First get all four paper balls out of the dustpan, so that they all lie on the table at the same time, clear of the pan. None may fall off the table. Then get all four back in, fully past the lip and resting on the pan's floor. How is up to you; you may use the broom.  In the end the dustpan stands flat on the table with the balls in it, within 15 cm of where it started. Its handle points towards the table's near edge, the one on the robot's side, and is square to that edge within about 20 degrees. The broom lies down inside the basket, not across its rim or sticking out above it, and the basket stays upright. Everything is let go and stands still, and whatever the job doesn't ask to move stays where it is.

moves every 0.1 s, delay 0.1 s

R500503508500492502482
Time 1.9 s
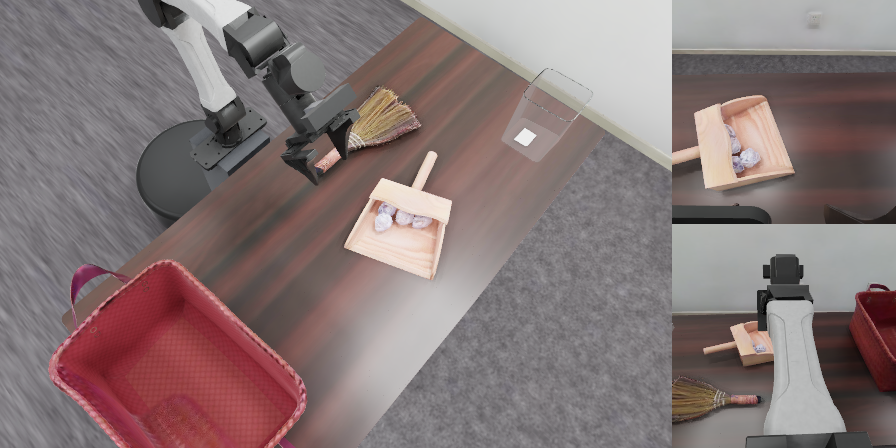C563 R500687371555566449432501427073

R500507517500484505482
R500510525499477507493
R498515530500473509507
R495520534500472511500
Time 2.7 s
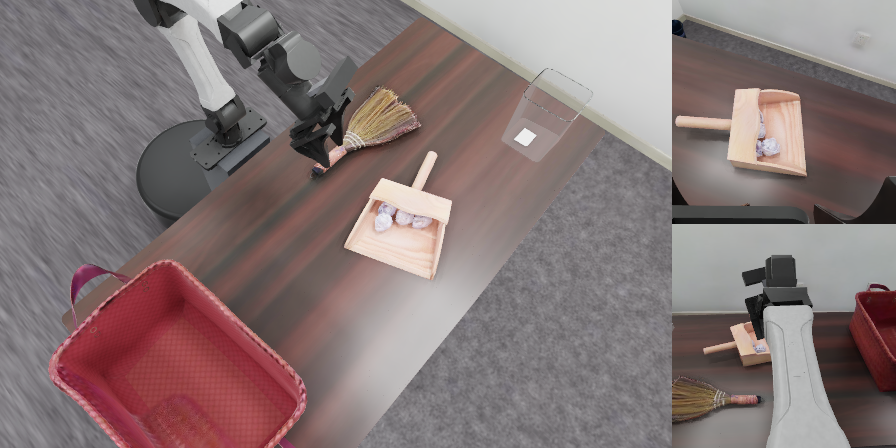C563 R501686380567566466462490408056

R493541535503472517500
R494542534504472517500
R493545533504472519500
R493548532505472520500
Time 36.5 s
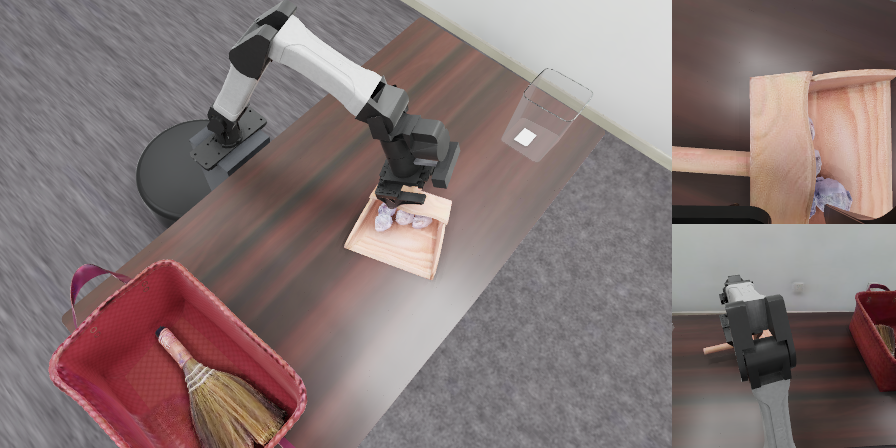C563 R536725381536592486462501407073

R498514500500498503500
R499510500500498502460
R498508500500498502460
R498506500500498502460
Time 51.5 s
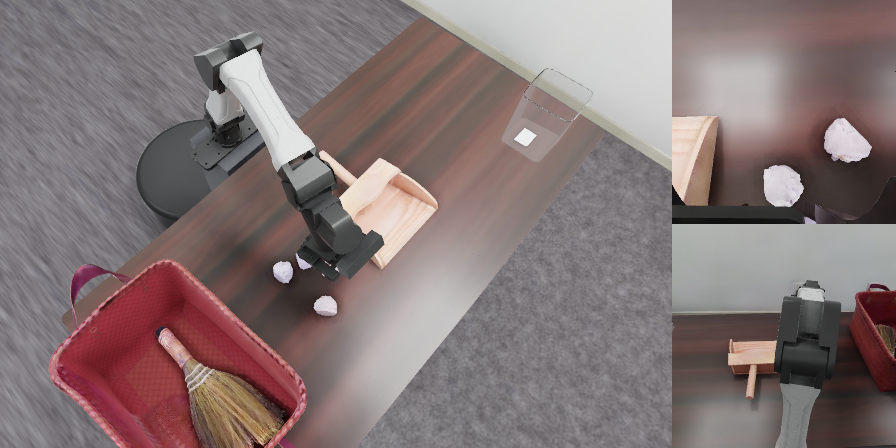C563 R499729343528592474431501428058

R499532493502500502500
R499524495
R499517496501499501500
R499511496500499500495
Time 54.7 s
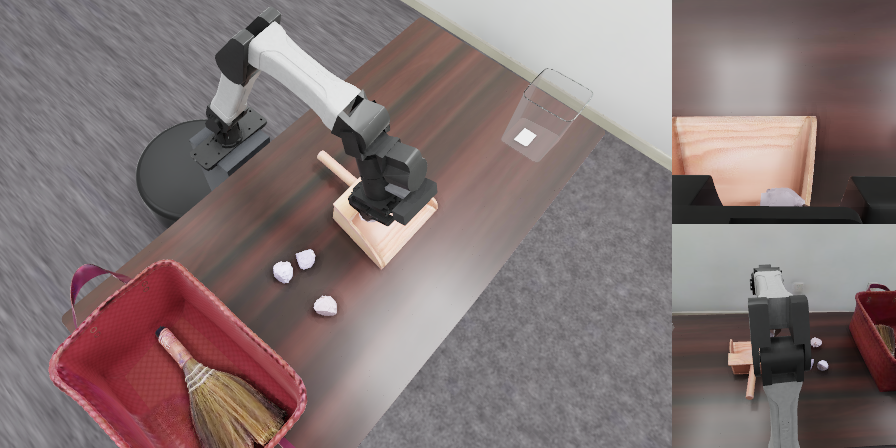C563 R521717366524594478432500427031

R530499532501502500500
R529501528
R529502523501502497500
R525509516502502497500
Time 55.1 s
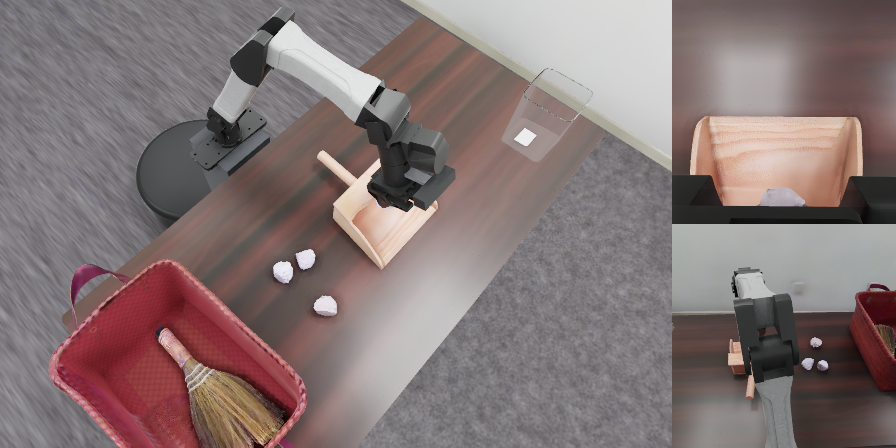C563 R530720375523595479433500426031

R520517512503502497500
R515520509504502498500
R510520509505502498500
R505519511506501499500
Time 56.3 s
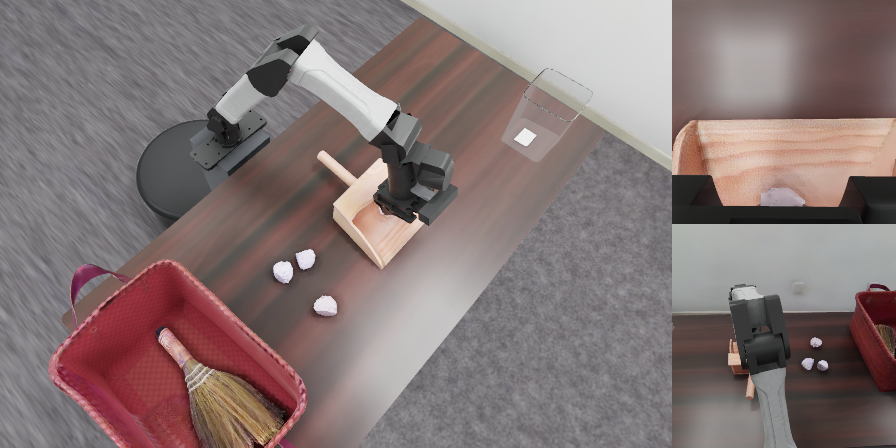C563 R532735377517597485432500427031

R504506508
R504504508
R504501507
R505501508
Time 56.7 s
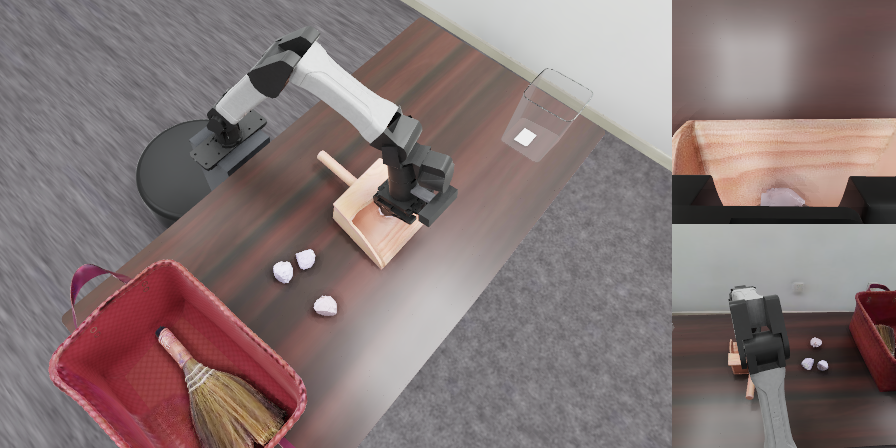C563 R532736378516598485432500427031

R505501508
R505501507
R505501507
R505501507
R505501507
R505501507
R504501507
R504501507
R504501506
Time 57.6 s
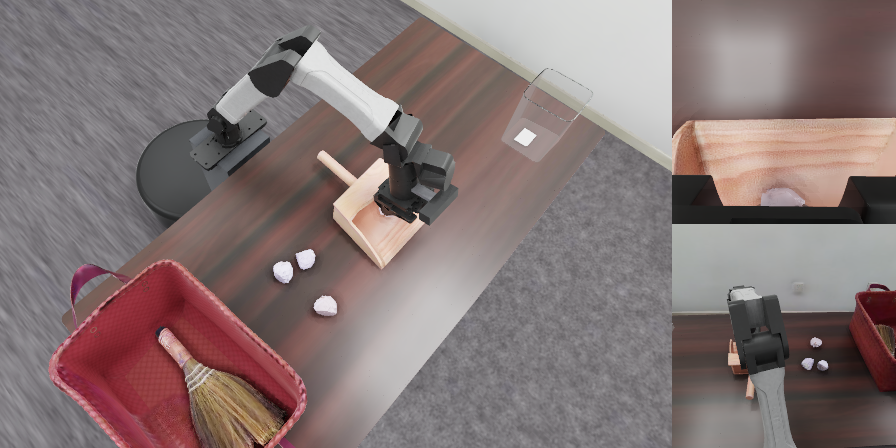C563 R532736378515597483432498427031

R503501505
R503501505
R503501505
R503501504
R503501504
R502501504
R502501503
R502501503
R502501503
R502501503
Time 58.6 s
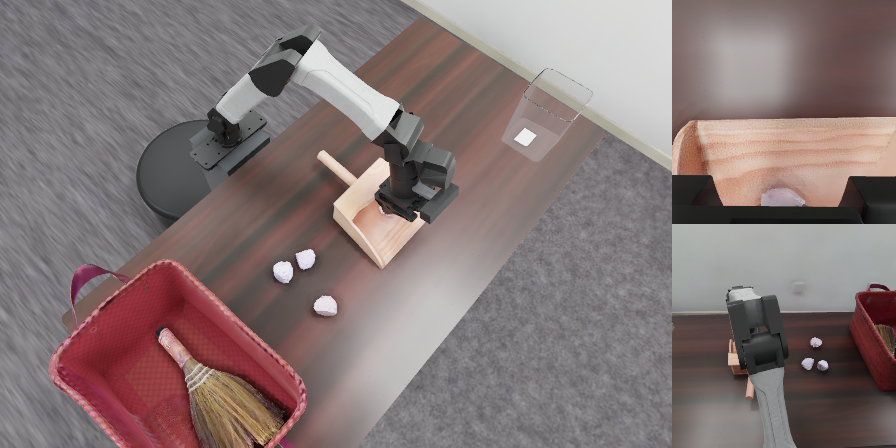C563 R533736379516597483431499427031

R502501503
R502501502
R501501502
R501501502
R501501502
R501501502
R501501502
R501501502
R501501502
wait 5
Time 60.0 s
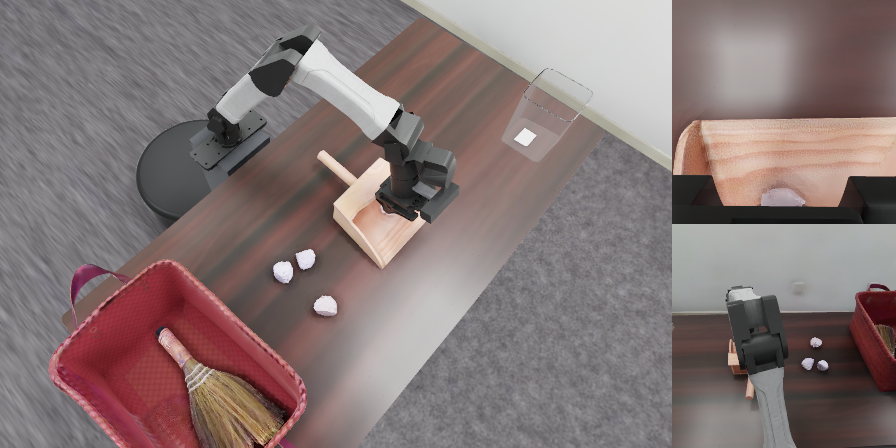C563 R533736379516597484432500427031

R500495501500500499514
R500490501500500498513
R493486503501500501509
R485482503501500504500
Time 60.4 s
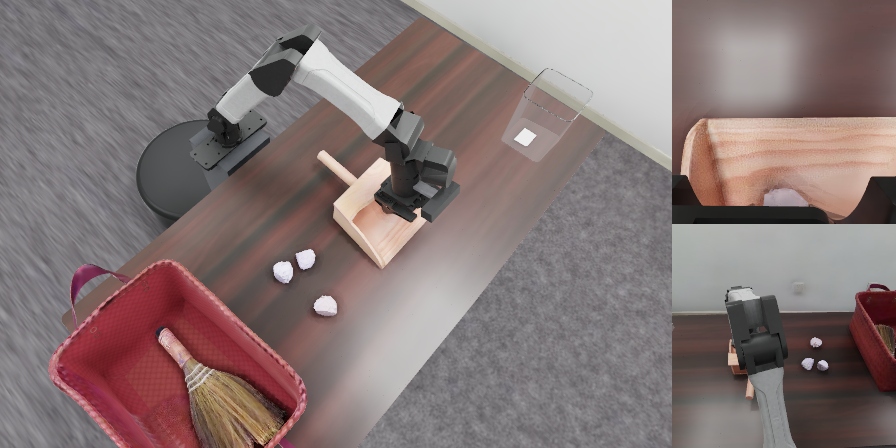C563 R534736381517597486432502427045

R487468498498500502500
R491454494496499499500
R497440489493498496500
R503427484491497492500
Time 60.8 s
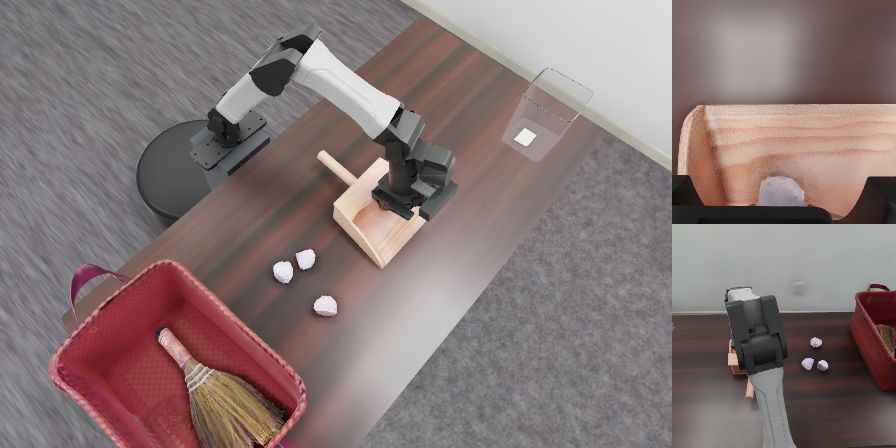C563 R532734382514598488432501427045

R501424479490497491500
R495425476490497491500
R486436472491498492513
R479447469493499494513
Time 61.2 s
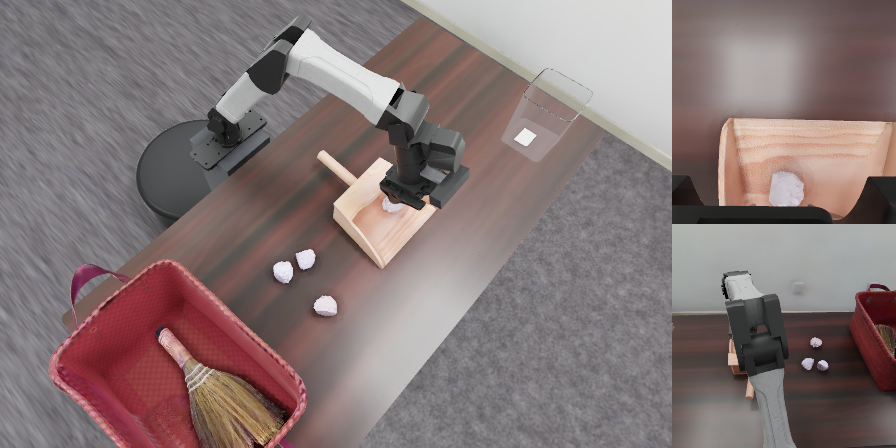C563 R536723379522596484435503424048

R470460463495501495507
R467468460496501496500
R466471458496501496500
R465474459495500496500
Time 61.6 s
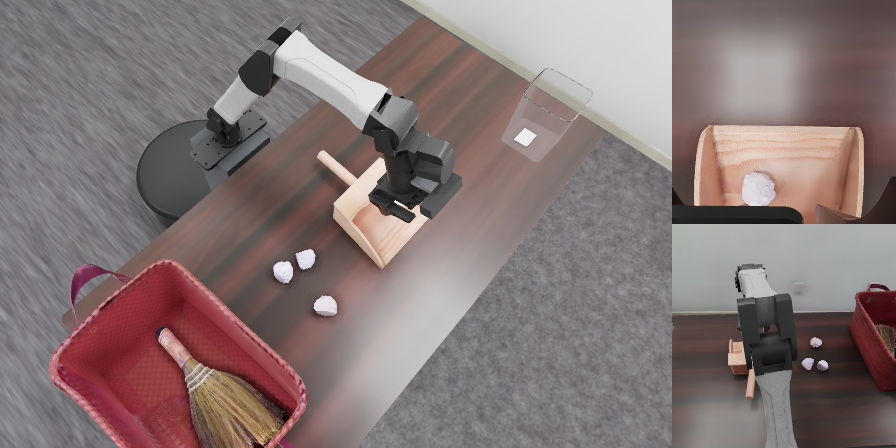C563 R530719368524596484433505426058

R465476459494500497500
R465475458493500497500
R469473454492501496500
R470474452492501495500
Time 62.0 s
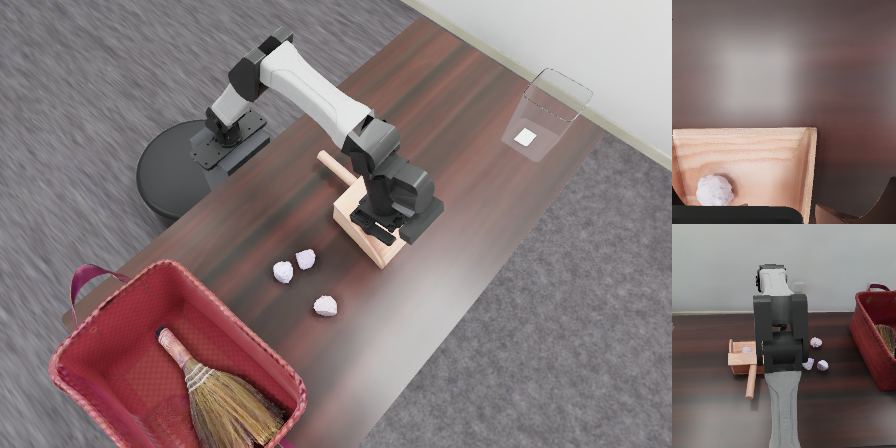C563 R522720359524596484431505428058

R471476451491501495500
R474477449491501495500
R474479449490500496500
R474481449491500496500
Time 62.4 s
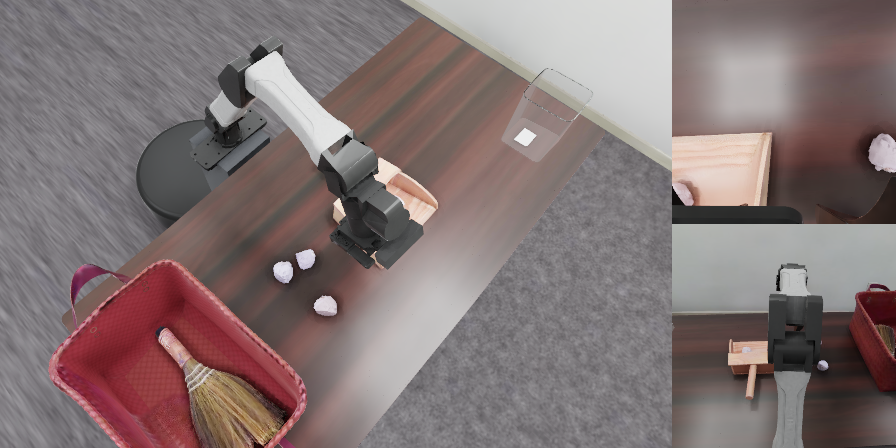C563 R513719347525595482429506430058

R472485450491501496500
R471487450491501496500
R471489452491501497500
R472491454491501497500
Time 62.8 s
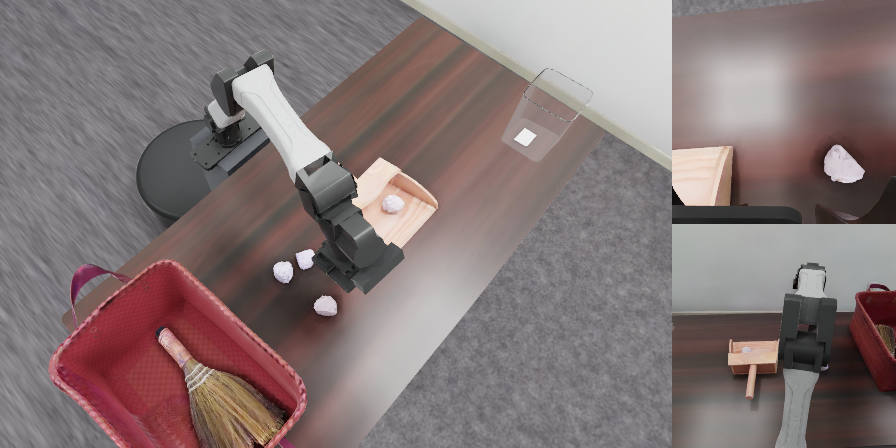C563 R505720334528593478426506433058

R474496463492501500500
R476500471494500502500
R478502478495500503500
R480501483495500504500
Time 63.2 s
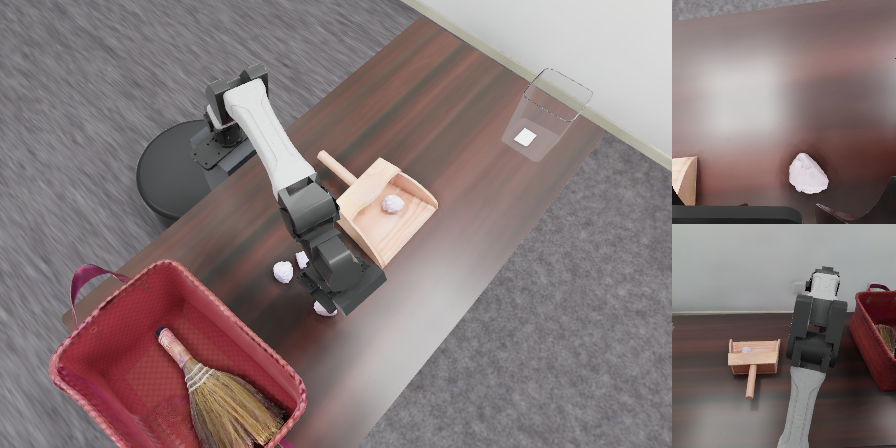C563 R499723327528593476426505433058

R480500485495501504500
R479500486496502505500
R477501487497502505500
R477500488497503505500
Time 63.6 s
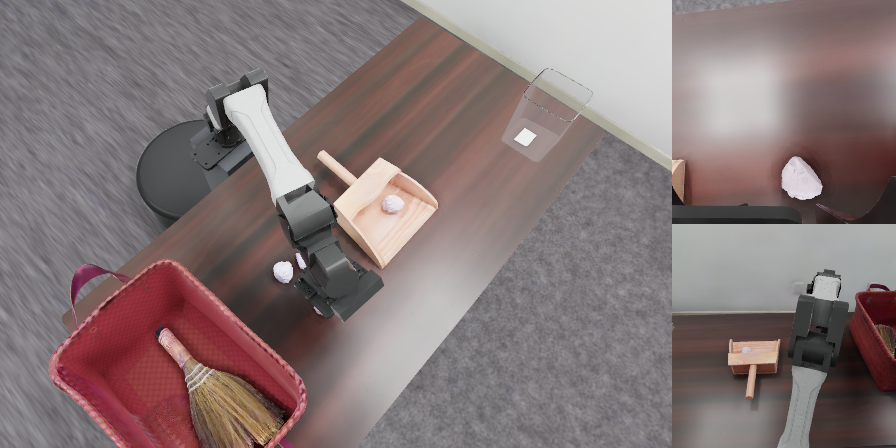C563 R499725326528593476426505433058

R481498490496503505500
R486495493497503504500
R490494495497504503500
R491493494497504503500
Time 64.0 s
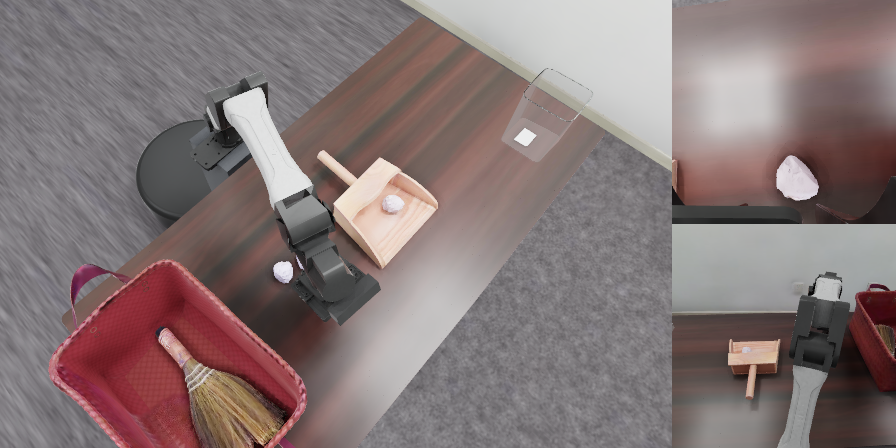C563 R497727326527593476425505434058

R489493493497504503500
R488493493496503503500
R488493493496503504500
R488493493496503504500
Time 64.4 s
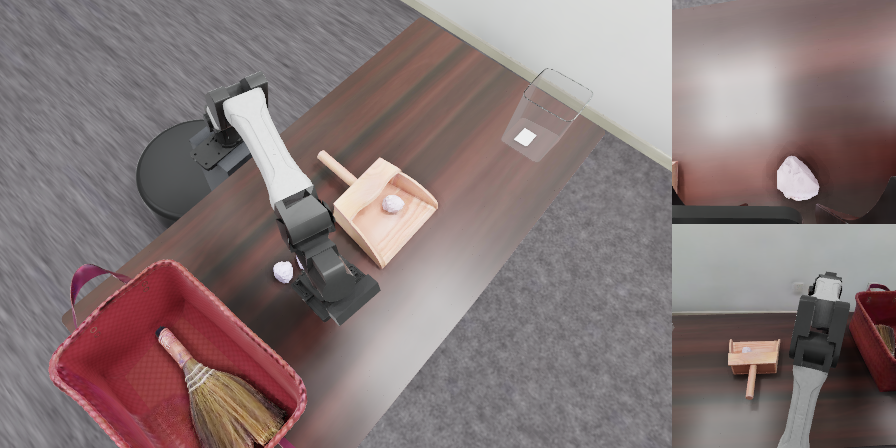C563 R498727326527593476424506435058

R488492493496503504500
R488492493496503504500
R488492493496503504500
R489492494497502503500
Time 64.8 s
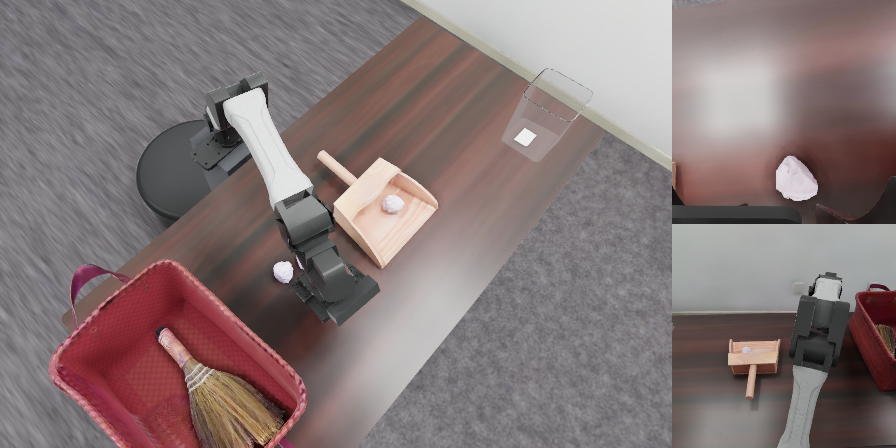C563 R497727326526593476424504435058

R491492495497502502500
R494492497
R496492498
R496492498
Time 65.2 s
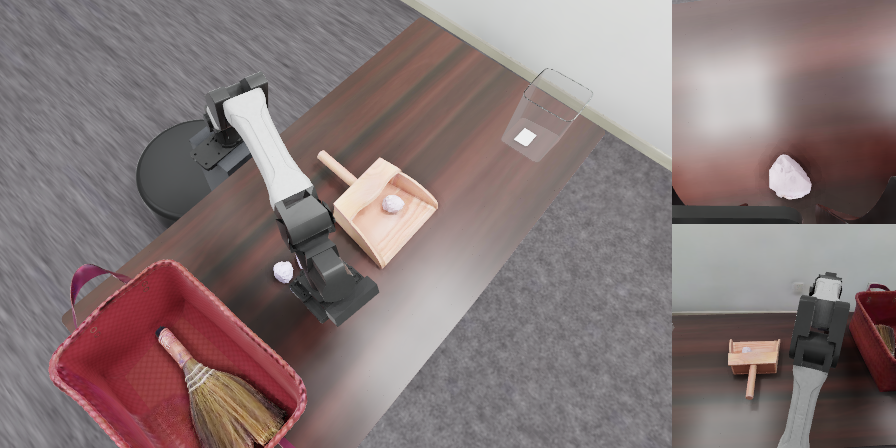C563 R496727325524594474423502436058

R497492498
R497492498
R497492499
R497492499
R497492499
R497492498
R497492498
R497492499
R496494493497500498500
R495496486494500497500
R496506486495499498500
R496514486496499499500
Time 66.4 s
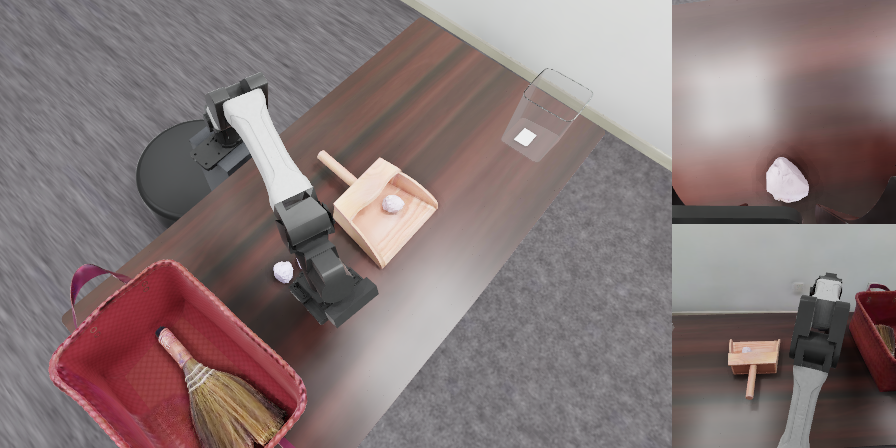C563 R495729324524593473423501437058

R500519489498498499500
R502525492499497500500
R503528496501496501500
R504528499502495502500
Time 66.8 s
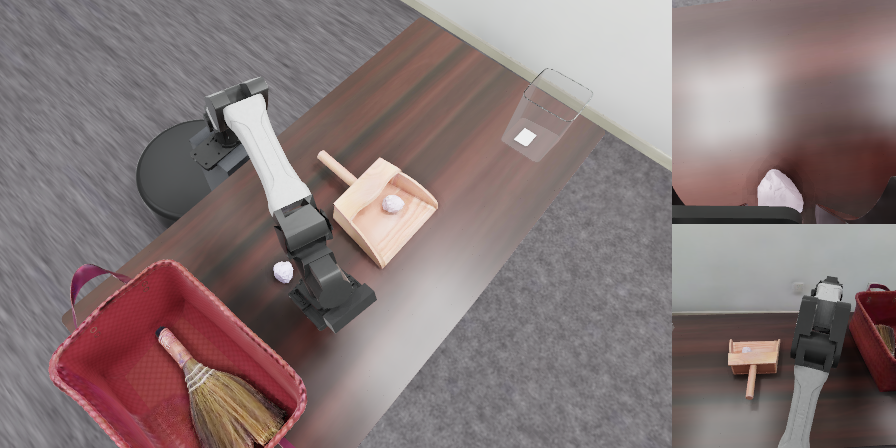C563 R496733321525592471423500436058

R504521500502495501500
R503515500502496500500
R502509500501497500495
R502508500501497500495
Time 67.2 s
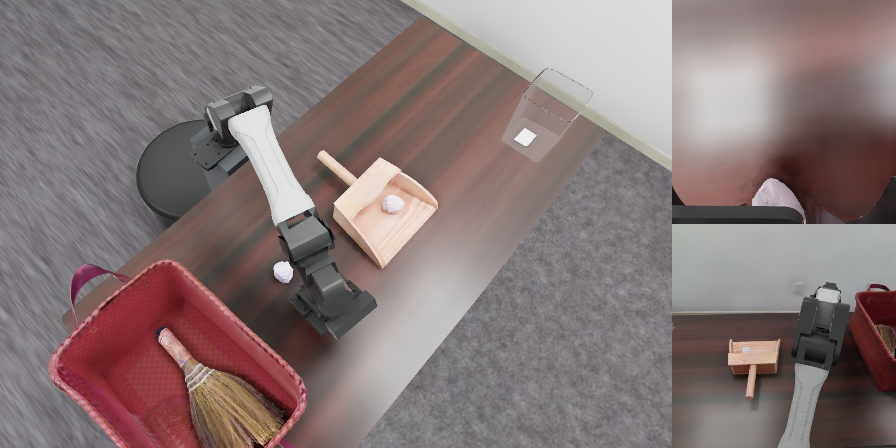C563 R496737321524593472423500436057

R501507500501497500490
R501507501501497500490
R501507501501497500490
R501507501501497500490
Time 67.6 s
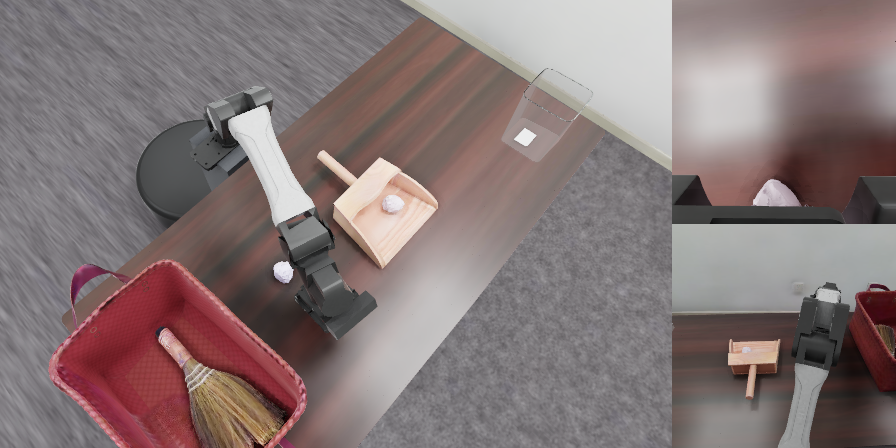C563 R496737321524593472424500436041

R501507501501497500490
R501507501501497500490
R500507501501498500495
R500507502502498500495
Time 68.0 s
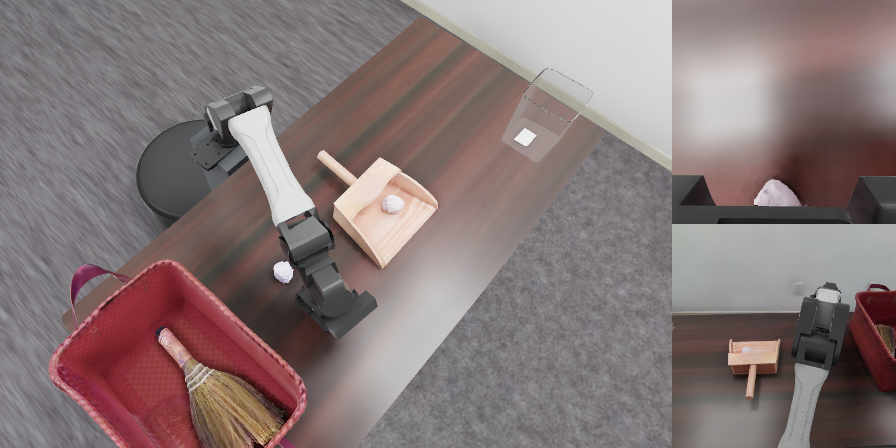C563 R496737321524593472424500435036

R499492504502498500495
R498478506503499501505
R499464507502499500500
R500451507501500500500
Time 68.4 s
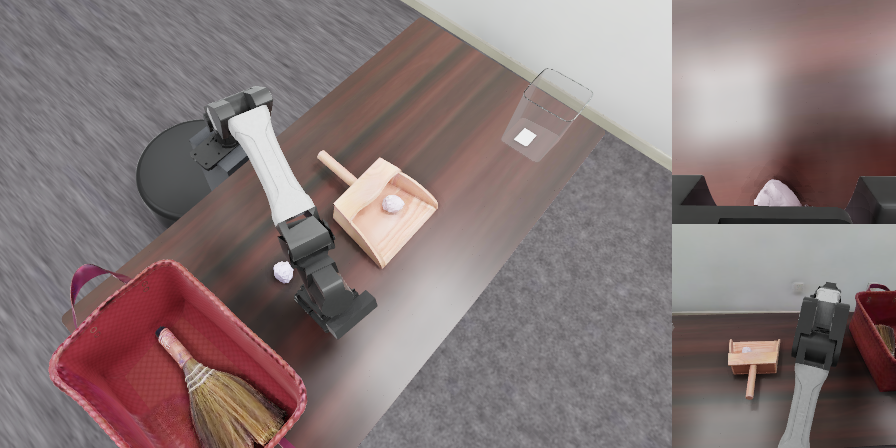C563 R496735321523593473424500435036

R503448509498501499500
R505446514497502498500
R509456528499501499500
R512463537501500500500
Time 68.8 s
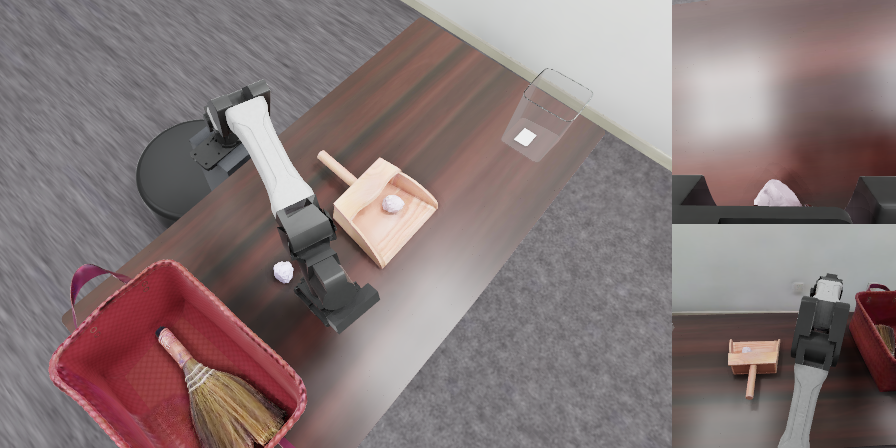C563 R497728323524593473424501435036

R514467542
R513474546502499502500
R513476545
R513475543501500502500
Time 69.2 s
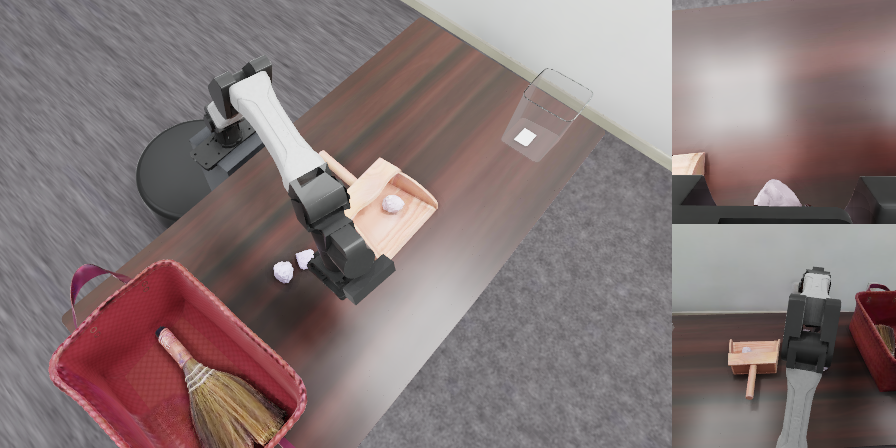C563 R504722335524594475426501433036

R513474541500500501500
R513474540500500500500
R513476540500500500500
R513478540500500500500
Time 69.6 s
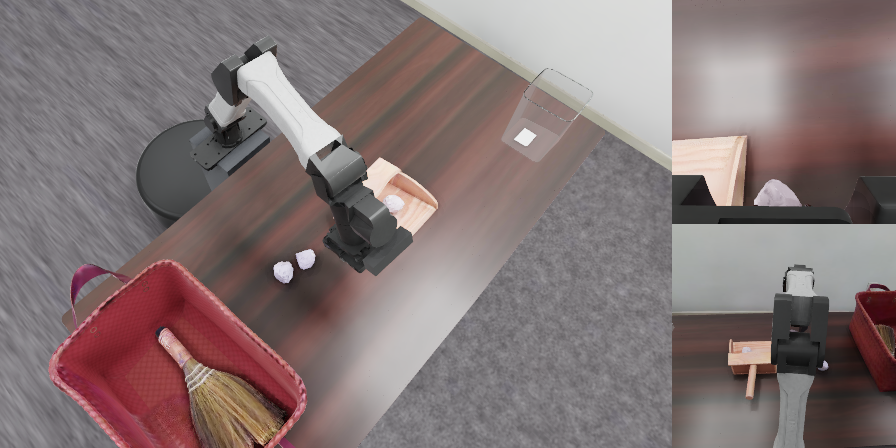C563 R510719345524594477428501431036

R514482541500500500500
R514483541499499500500
R515485539
R517486535498499498500
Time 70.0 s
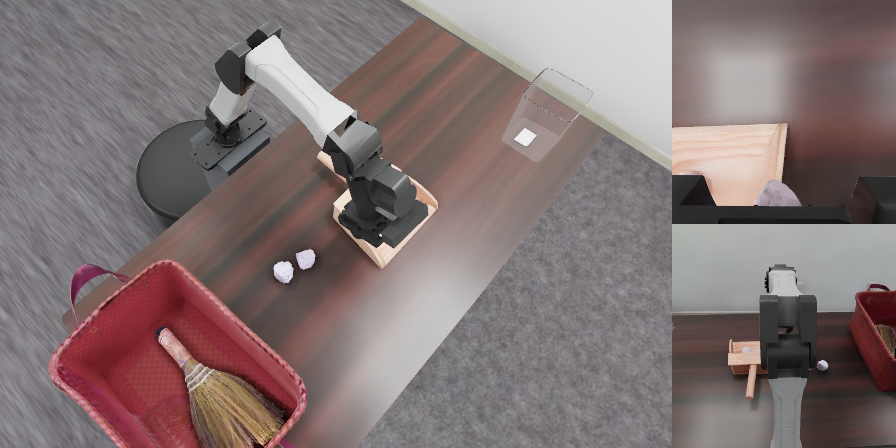C563 R518719359523595479431501428036

R519491528498499497500
R521496522498499496500
R518508515499500497500
R514518511500501499500
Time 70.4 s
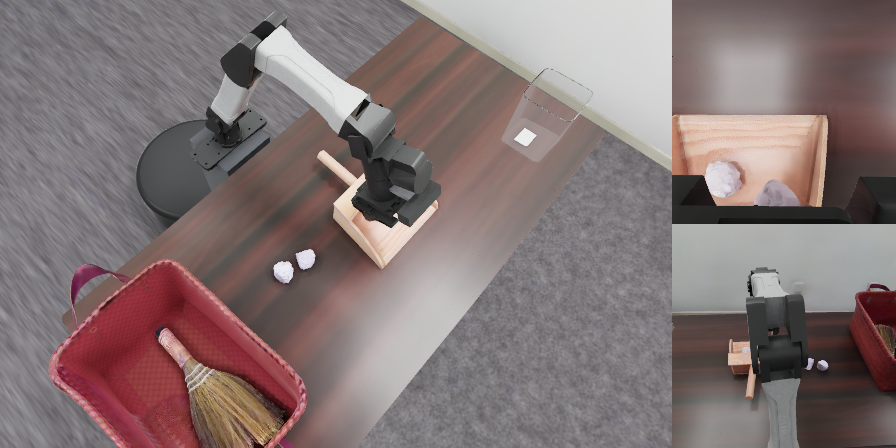C563 R524720368524595480433502426036

R508517506
R506522505503501501500
R506524505505500501500
R505525507506499501500
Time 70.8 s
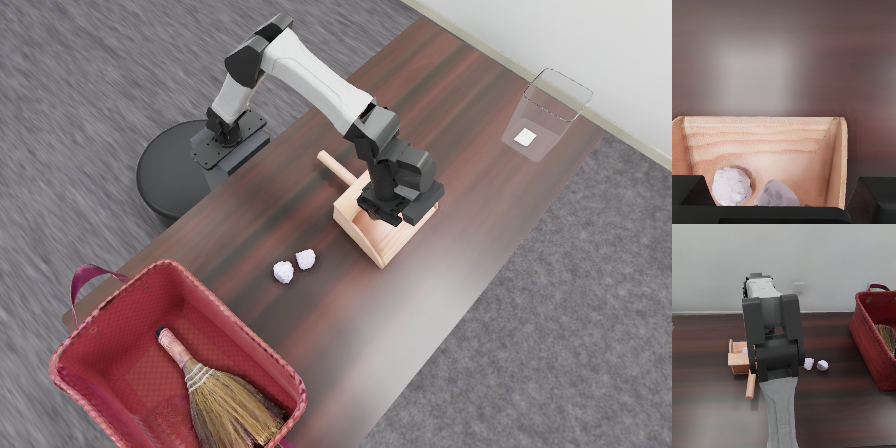C563 R525726369523596482433502426036

R504521508506499501500
R503516507504500501500
R503512505
R502512504502500501500
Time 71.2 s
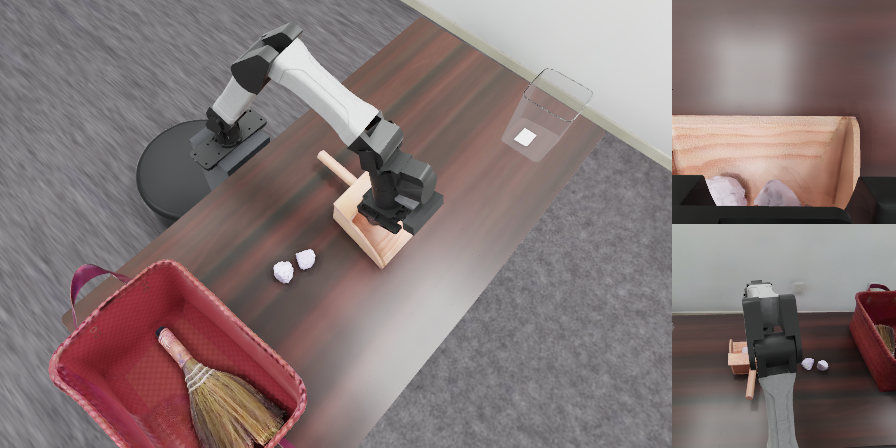C563 R525732370520597484433502426036

R501512503
R501512503502500502500
R500511502501500502500
R499511501500501502500
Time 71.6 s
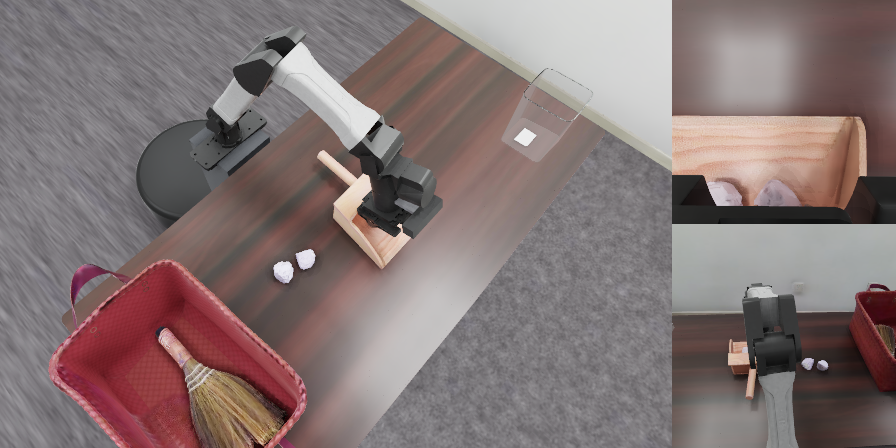C563 R525734370519597485433502426036

R499508501
R499506501
R500504500
R500504500
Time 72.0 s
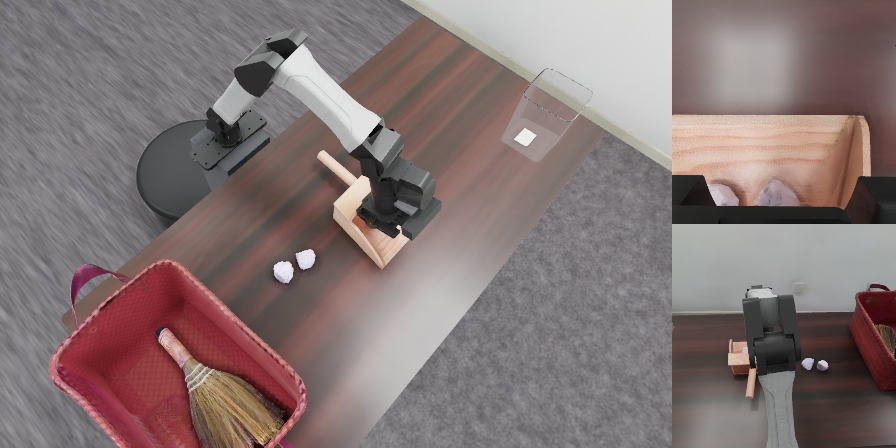C563 R524736370518597485432501426036

R500504500
R500504501
R500504501
R500504501
R500504500
R500504500
R500503500
R500503500
R500503500
R500503501
R500502501500500502514
R499501501500500502513
R494499505502500504508
R489495508503500506500
R491482506502500504500
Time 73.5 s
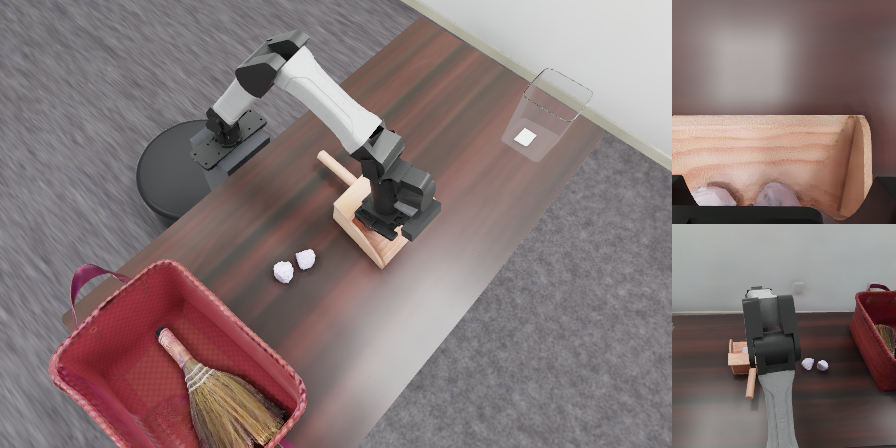C563 R523737370516598485432500426049

R495470503500500501500
R502457499498499497500
R507445495495499493500
R508437493494497491500
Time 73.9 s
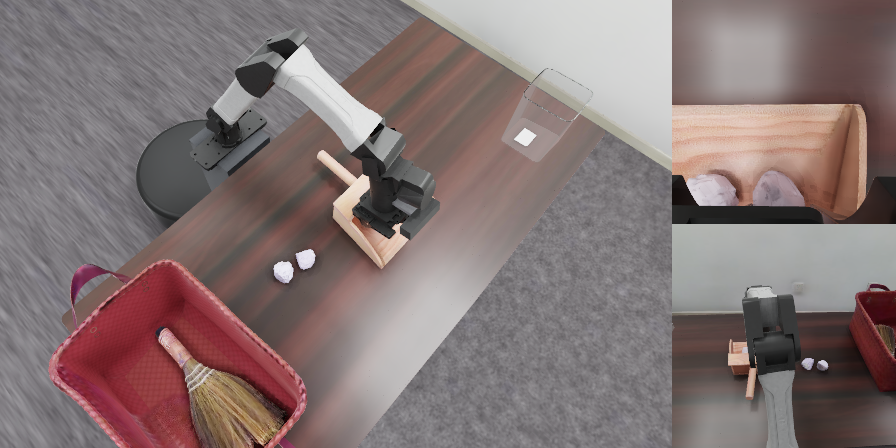C563 R523733371514598486432500426049

R506431493493495491500
R503433492494493490500
R498438491496491489500
R486455492498489492509
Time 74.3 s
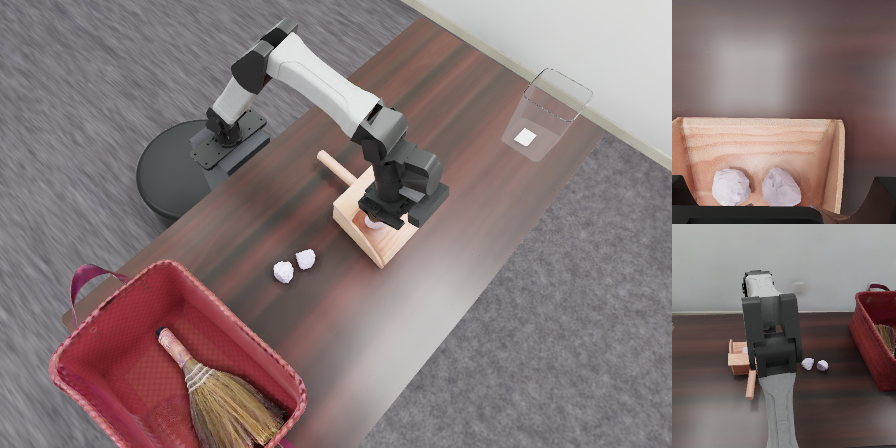C563 R526720368522596481435500424049

R477469492500488494509
R470477489500487494505
R466483488500486495500
R467484486498485494500
